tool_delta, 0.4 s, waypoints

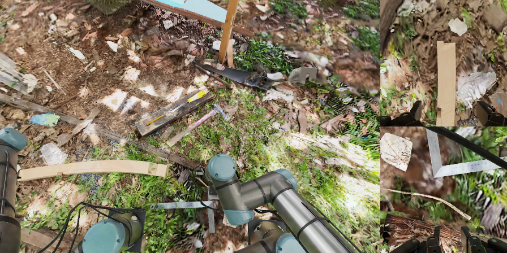R 86 851 83, -2 100 1, -99 -2 11, 34. L -700 794 117, 0 100 0, -15 0 99, 81. Camera 975, 0 94 35, 100 0 0

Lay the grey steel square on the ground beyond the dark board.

R598475508503500478501 L500500500500500500499
